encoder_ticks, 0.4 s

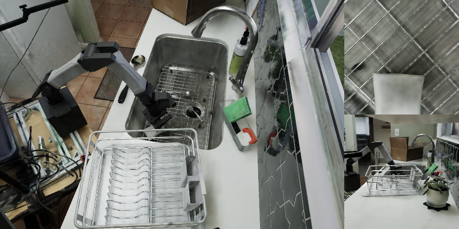R joints -38 145 86 -19 -8 -37, 338 -267 93, 25 -1 -97, 0 -100 1, 74. Camera 36 -862 1093, 34 48 -81, 82 -57 0
1615,3701,3026,1836,1951,1625,74

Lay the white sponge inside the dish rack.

1615,3760,3046,1854,1955,1637,74
